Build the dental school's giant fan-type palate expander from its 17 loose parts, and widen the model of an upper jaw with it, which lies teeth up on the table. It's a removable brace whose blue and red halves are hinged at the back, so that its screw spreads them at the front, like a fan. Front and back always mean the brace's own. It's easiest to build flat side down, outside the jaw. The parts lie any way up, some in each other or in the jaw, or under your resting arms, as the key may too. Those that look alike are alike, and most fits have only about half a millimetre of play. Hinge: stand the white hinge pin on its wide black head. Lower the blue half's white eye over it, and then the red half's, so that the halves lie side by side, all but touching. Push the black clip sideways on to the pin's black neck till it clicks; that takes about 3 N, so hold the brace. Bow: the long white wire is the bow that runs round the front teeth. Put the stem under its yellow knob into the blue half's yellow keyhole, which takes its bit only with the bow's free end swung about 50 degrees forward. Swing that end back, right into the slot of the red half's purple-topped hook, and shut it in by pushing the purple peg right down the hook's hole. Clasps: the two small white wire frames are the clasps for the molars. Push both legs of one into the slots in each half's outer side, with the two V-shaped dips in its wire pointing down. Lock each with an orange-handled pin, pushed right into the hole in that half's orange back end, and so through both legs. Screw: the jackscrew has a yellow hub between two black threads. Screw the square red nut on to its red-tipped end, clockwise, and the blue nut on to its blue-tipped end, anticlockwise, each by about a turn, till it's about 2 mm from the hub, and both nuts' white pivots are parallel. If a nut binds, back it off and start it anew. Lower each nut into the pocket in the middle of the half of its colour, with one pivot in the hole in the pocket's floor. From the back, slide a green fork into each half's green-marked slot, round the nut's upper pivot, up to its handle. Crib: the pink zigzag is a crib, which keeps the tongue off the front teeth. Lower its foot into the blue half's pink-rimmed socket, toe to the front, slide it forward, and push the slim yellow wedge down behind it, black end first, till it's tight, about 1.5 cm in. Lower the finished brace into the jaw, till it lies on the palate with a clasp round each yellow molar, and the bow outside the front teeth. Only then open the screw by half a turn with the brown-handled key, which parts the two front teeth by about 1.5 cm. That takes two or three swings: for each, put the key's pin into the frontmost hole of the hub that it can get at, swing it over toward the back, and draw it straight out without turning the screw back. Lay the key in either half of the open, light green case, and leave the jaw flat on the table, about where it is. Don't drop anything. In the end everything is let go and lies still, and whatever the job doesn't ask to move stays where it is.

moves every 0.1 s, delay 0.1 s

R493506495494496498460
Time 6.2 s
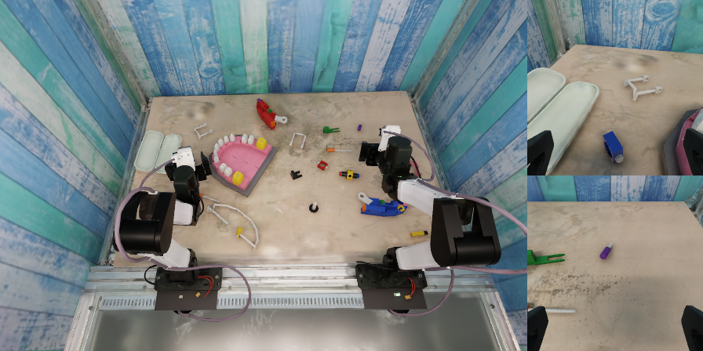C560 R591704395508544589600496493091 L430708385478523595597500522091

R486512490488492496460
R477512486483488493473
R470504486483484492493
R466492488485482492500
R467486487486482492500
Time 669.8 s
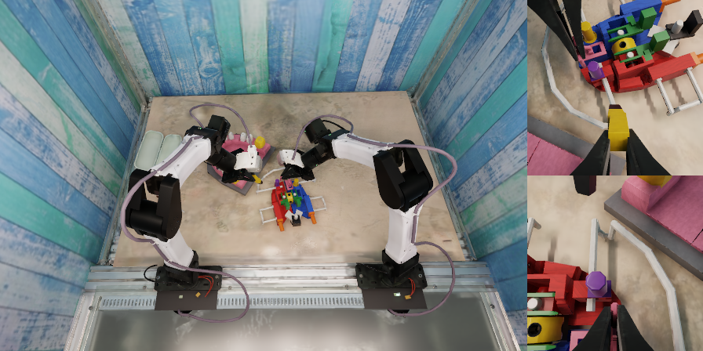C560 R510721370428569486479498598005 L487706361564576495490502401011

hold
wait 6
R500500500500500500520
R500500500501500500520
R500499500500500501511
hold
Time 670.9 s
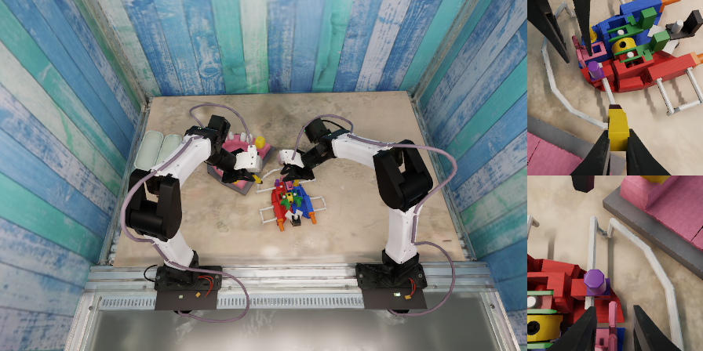C560 R510721370429569487479497598025 L487706361564576495490502401011

hold
R499499498
R499499497
R499499497
R499499497
R499499498
R504496496
R508493495498499500500
R511491495
R513487496
R514481498
R516475500
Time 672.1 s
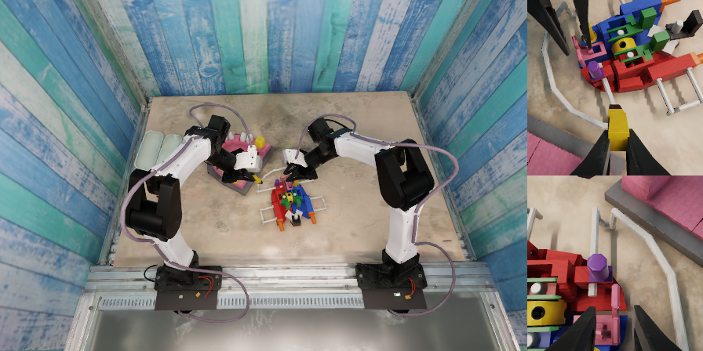C560 R514722370430570485480501598025 L487706361564576495490502401011

R517468503502503501535
R518463505504507502535
R520461500506513503517 L500492499498499502490
R523464494506520503500 L501483498496497504490
R524474487504525503500 L509479501497492507490
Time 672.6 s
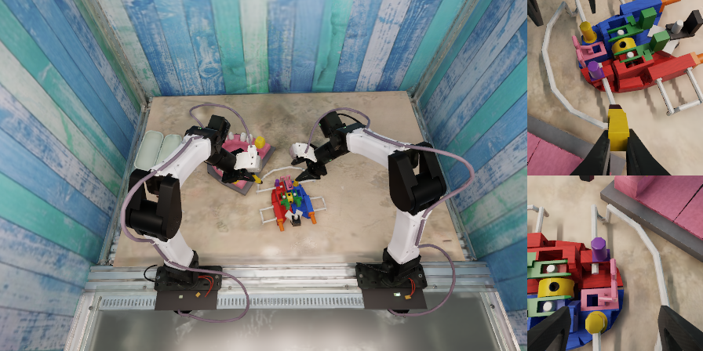C560 R523713368428569494492500600059 L487704362564577496491501400011

R522479491506528504500 L517478504498488510490
R522484494507529505500 L524485501497487513490
R522486496507530507500 L526487501498486514490
R522488497507530509500 L524489503499485514490
R522489498508530510500 L523494504498484515490
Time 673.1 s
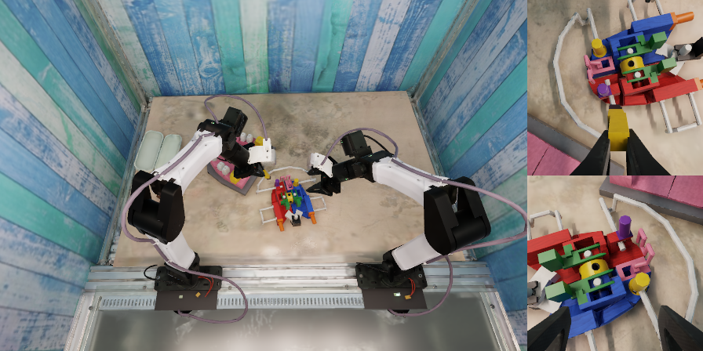C560 R532711358426566514519501598059 L497699361555584500500500400011

R521493497508528511500 L522498505498484515490
R521495497508527512500 L522501504497484516490
R518497498508522510500 L521501503497484516490
R515497499508518508500 L521499502498484516490
R509491507508513505500 L521497503499486514490
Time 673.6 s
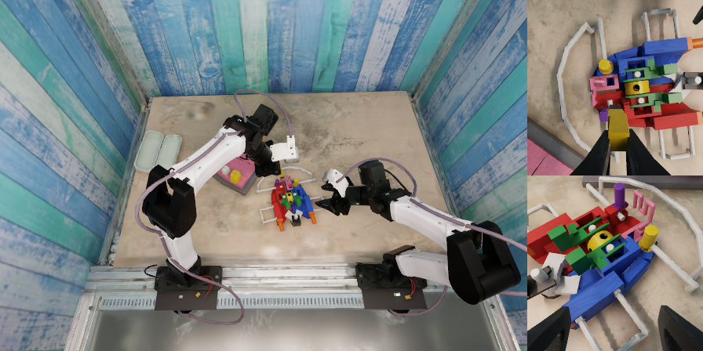C560 R540716349427560532543504590059 L509699363541591504514498401011

R505488512508509504500 L519497503500488512490
R503487515508507503500 L513498504500490510490
R503488514508506502500 L508503504501493507490
R503489512507506501500 L504507503502496504490
R503490511507505501500 L503507503502497503490
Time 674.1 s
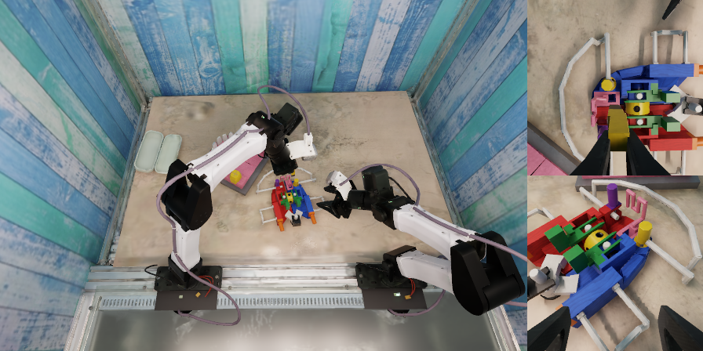C560 R541716350427558537547504588059 L516699364534594507522499402011

R502491510506504501500 L501509501501498503490
R501493507505503501500 L501512500501499503490
R501496504503502500500 L500515500501499503490
R500498502 L500516500
L501514501
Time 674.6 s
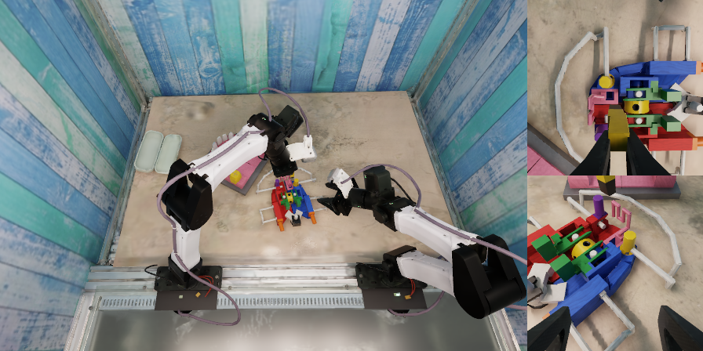C560 R541713352428555543551499586059 L515701363532595505523498403011

L502510502
L503506503
L503503503
L503502503
L503502502
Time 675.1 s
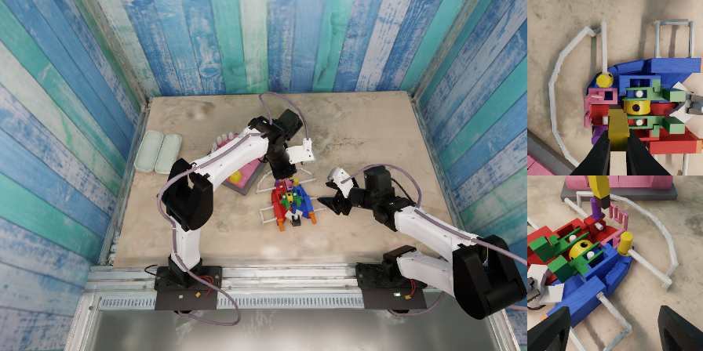C560 R541713353429555543551499586059 L515703363532595505523498403011

L502502502
L501502501
hold
hold
hold
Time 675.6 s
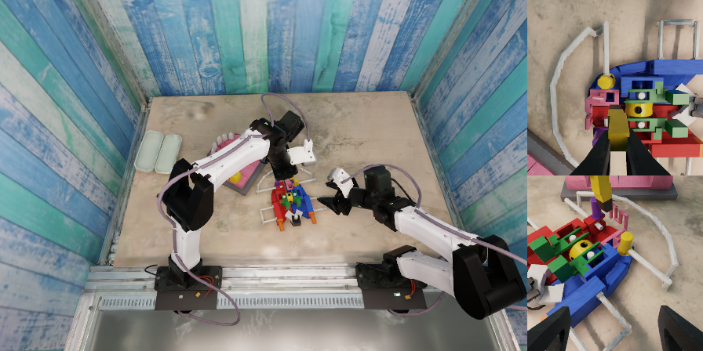C560 R541713353429555543551499586059 L516704363530595507523500403011

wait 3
L501503501
L502507503
L502511503
L501514503
L500517503
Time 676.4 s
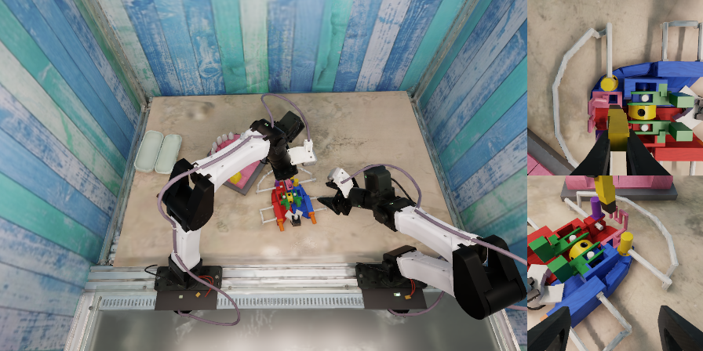C560 R541713353429555543551499586059 L516706363531595508524501403011

L500517504
L501517504
L501518504
L501519504
L501518504
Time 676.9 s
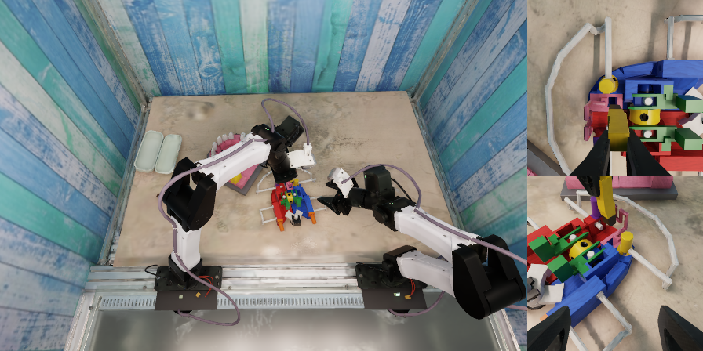C560 R541713353429555543551499586059 L516711364531595508524501403011

L501515504
L501514503
L500514502
L499515501
L499513501498500501490
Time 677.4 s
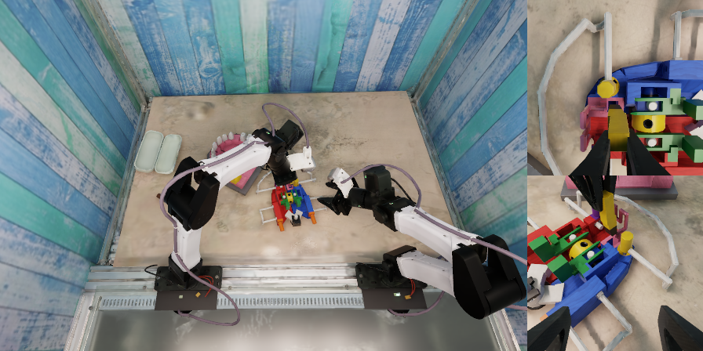C560 R541713353429555543551499586059 L516714364531595508524501403011

L499510501
L499507502
L499506502
L499506502
L499506502
L499505501
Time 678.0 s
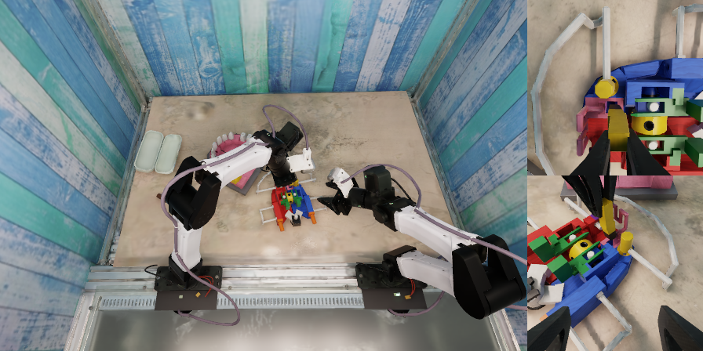C560 R541713353429555543551499586059 L516716364530595508524500403011

L499502501
hold
hold
hold
hold
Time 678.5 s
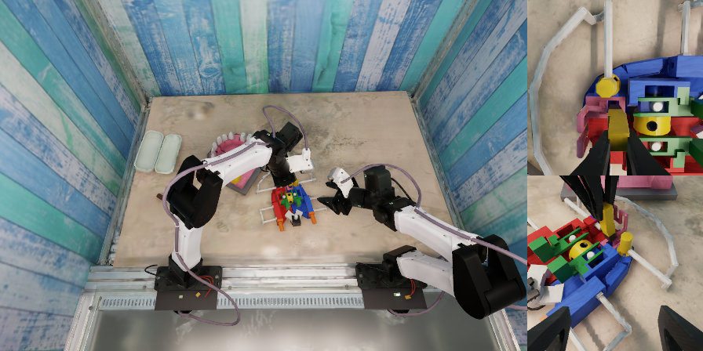C560 R541713353429555543551499586059 L515717364530595507524500403011

hold
L501501500
L501502501
L501503501
L501504501
L501504501
L501505501
L501504500
L501503500
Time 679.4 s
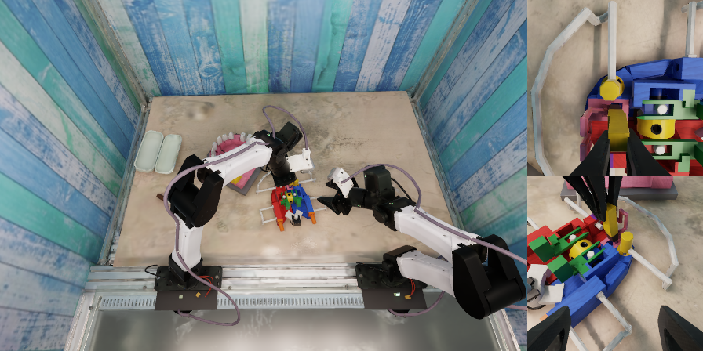C560 R541713353429555543551499586059 L516718365530595508525500403011

L500503500
L500503500
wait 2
L500503499
L500504499499500501490
L499505499
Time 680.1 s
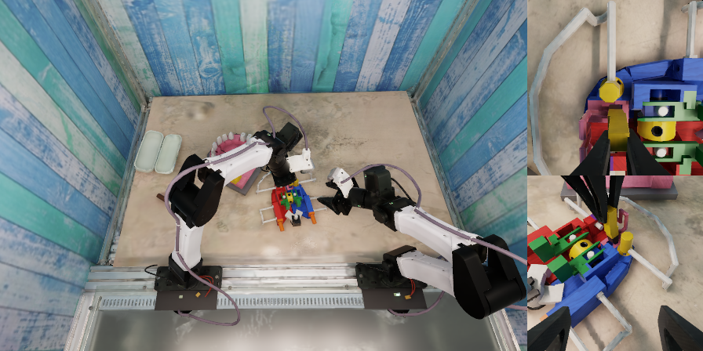C560 R541713353429555543551499586059 L516719365530595507524500403011

L499505499
L499504499499500501490
L499505499
L499505499
L499505499
L499505499
L499505499
L499505499
L499505499
L499505499
L499505499
L499505499
L499505499
L499504499
L499505499
L499504499
L498505499499500502490
L497505498
L496505498498500503490
L495506498498500503490
L495506497498500503490
L494506497498500504490
L494506497498499504490
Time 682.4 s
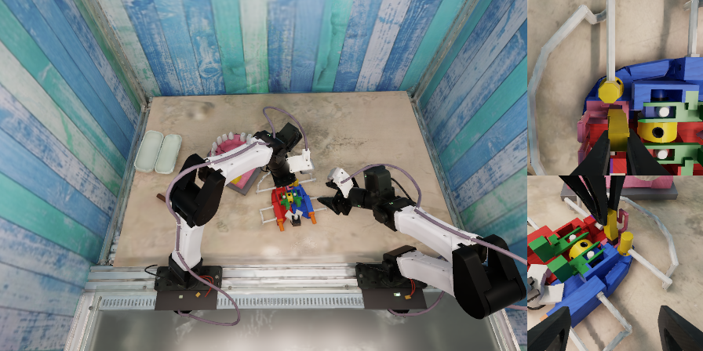C560 R541713353429555543551499586059 L516719365530595506523499403011

L495507497498499504490
L495507497498499504490
L495507498498499504490
L495508498498500504490
L496508498498500503490
L496508498498500503490
L496508498498499503490
L496508498498499504490
L496508498498500504490
L496508498498499504490
L496508498498499504490
L496508498498499504490
L496508498498499504490
L496508498498500504490
L496508498498499504490
L496508498498499504490
L496508498498499504490
L496508498498499504490
L497505498499500503490
L498503497
L499500498500501502490
L500498498
L501496498501501501490
L502493498501502500490
L502493498501501499490
L501493499
L501493499501501498490
L501493499502501497490
L501493498502501497490
L501493498502500496490
L501493498502500496490
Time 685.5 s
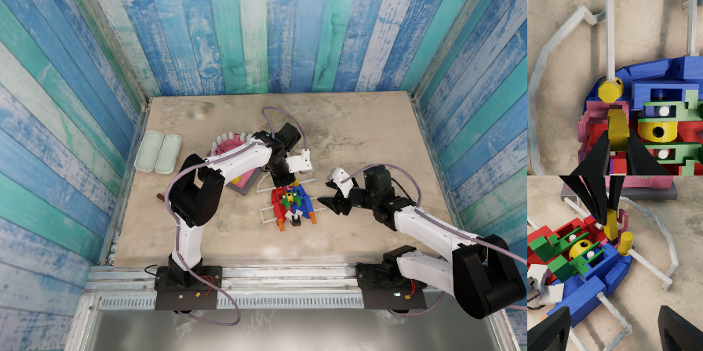C560 R541713353429555543551499586059 L516719365532595506523499403011

L501493498502500496490
L501493498502501496490
L501493498502501496490
L501493498501501496490
L501493498501501496490
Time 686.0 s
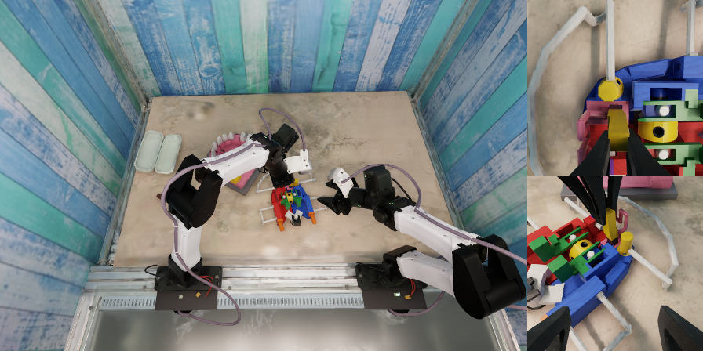C560 R541713353429555543551499586059 L515720365535594507523499403011

L501493498502500496490
L501493498502500496490
L501493498502500497490
L501493498502501497490
L501493498502501497490
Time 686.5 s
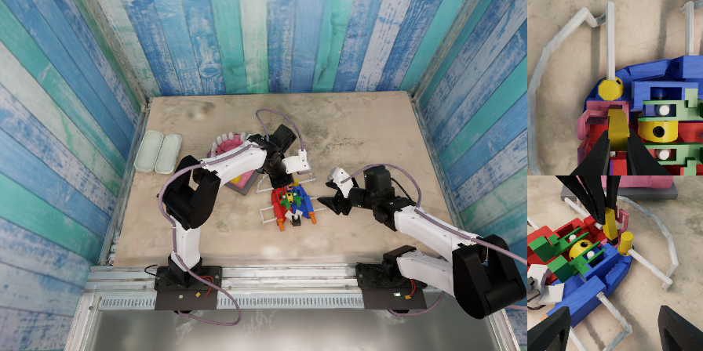C560 R541713353429555543551499586059 L515720365537593508523499403011

L501493498502501496490
L501493498502500496490
L501493499502500496490
L501493499502500497490
L501493499502501497490
